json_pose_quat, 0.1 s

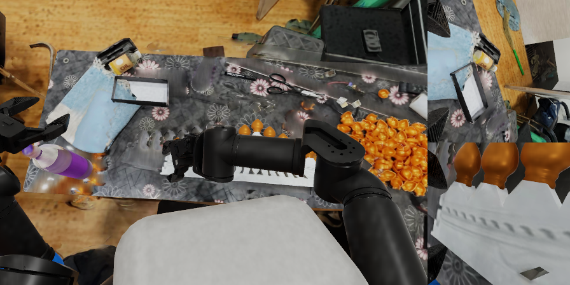R 286 190 11, -16 50 -85, -95 -31 0, 76. L 381 454 253, 76 -29 -58, -37 -93 -2, 92. Camera 159 12 903, 24 2 -97, 10 -99 0
{"right": {"position": [0.286, 0.190, 0.011], "rotation": [0.162, -0.780, 0.563, 0.221], "gripper": 0.076}, "left": {"position": [0.381, 0.454, 0.253], "rotation": [0.077, 0.872, -0.171, 0.451], "gripper": 0.092}}

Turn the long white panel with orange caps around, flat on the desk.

{"right": {"position": [0.284, 0.191, 0.010], "rotation": [0.162, -0.779, 0.563, 0.222], "gripper": 0.043}}
